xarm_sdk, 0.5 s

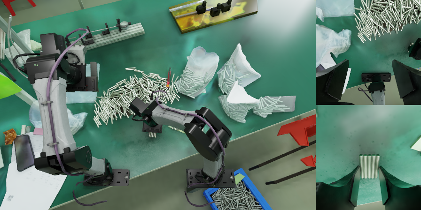R 216 28 28, 26 -1 -97, -10 -100 -2, 36. L 280 274 310, 48 -1 -88, -1 -100 1, 87. Camera -105 -15 913, 46 2 -89, 1 -100 -2
right.set_servo_cartesian([215.6, 28.3, 28.0, -179.0, -15.1, -5.9])
right.set_gripper_position(353)
left.set_servo_cartesian([279.7, 273.8, 309.8, 179.5, -28.4, -0.5])
left.set_gripper_position(850)

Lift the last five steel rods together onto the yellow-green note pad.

right.set_servo_cartesian([230.5, -43.6, 83.7, -174.8, -18.8, -8.4])
right.set_gripper_position(289)
left.set_servo_cartesian([279.5, 273.7, 309.9, 179.5, -28.4, -0.5])
